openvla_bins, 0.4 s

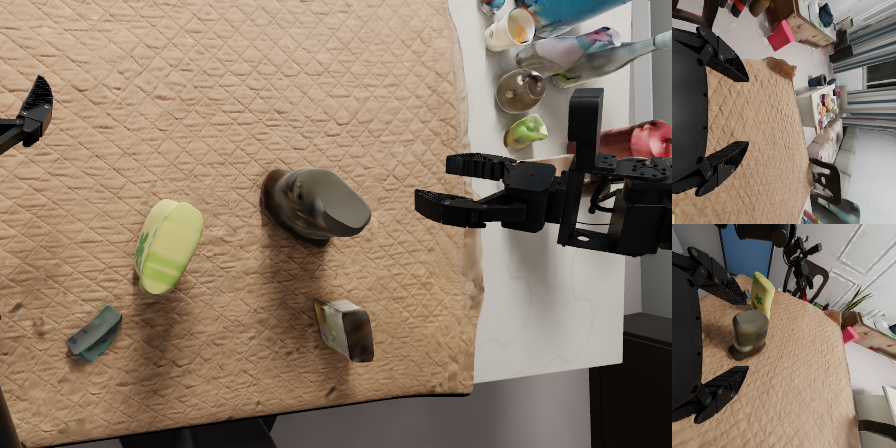R 115 -58 658, -86 -18 47, 50 -46 73, 105. L -401 -191 584, -1 -79 61, 89 27 37, 105. Camera 851, 38 2 -93

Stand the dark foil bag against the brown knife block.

106 144 115 152 174 103 255 128 128 128 128 128 128 255
